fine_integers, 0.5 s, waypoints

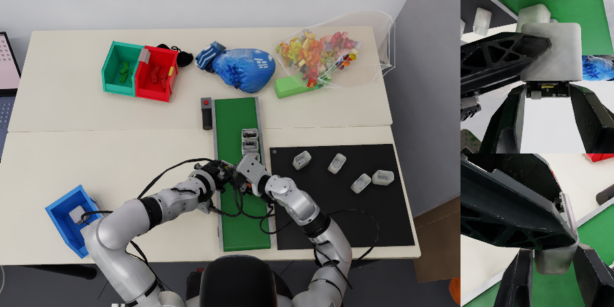R 344 14 122, 44 76 -48, 86 -51 -2, 29. L 352 27 153, 64 -50 -58, 51 84 -17, 35. Camera 30 8 1008, 39 1 -92, 0 -100 -1
34444,1399,12236,-20323,-11368,-11958,2942,35229,2728,15292,5020,21811,-4922,3550

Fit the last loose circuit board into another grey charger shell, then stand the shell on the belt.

34464,1391,12236,-20331,-11367,-11951,1558,35182,2811,15239,5006,21806,-4918,5016
